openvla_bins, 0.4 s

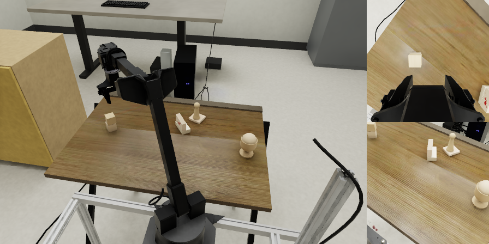R -205 -79 788, -6 70 71, 86 -32 39, 47. Camera 562, 0 -78 -62

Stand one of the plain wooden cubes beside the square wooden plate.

109 138 141 119 133 127 224
